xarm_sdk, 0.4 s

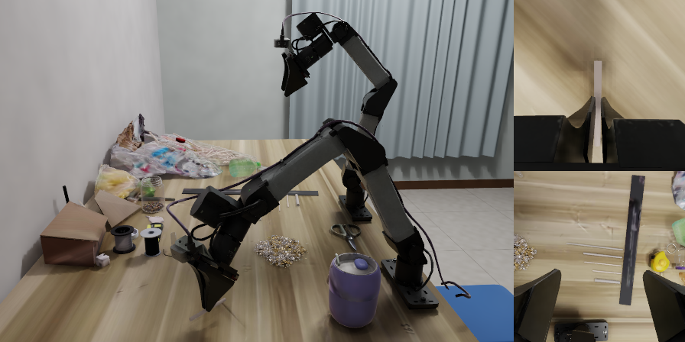R 249 -271 425, 78 -5 -62, 0 -100 7, 87. L 485 350 53, 49 47 -74, 68 -73 -1, 6. Camera 424 1114 597, -6 -95 -31, -100 6 0
right.set_servo_cartesian([248.8, -270.7, 424.6, 173.3, -51.4, 5.2])
right.set_gripper_position(849)
left.set_servo_cartesian([485.0, 349.8, 52.8, -178.9, -42.6, 42.0])
left.set_gripper_position(62)

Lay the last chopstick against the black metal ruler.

right.set_servo_cartesian([248.8, -270.7, 424.6, 173.4, -51.5, 5.1])
right.set_gripper_position(850)
left.set_servo_cartesian([484.4, 349.5, 67.2, -179.7, -43.5, 42.6])
left.set_gripper_position(0)
